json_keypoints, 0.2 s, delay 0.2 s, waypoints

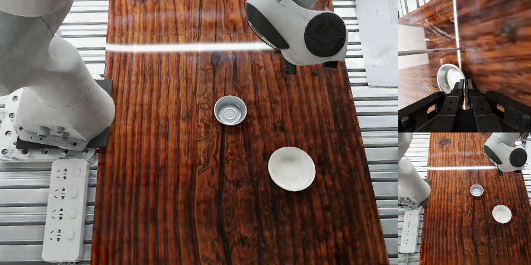R 487 160 29, 5 52 -86, -7 -85 -52, 5. Camera 271 -370 800, -1 37 -93, 100 -1 -1
{"arm": {"points": [481.2, 98.1, 132.0, 487.6, 170.5, 35.7, 485.8, 149.4, 22.9]}}

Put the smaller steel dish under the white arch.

{"arm": {"points": [481.0, 98.4, 132.1, 488.1, 175.1, 38.4, 485.4, 144.8, 20.2]}}
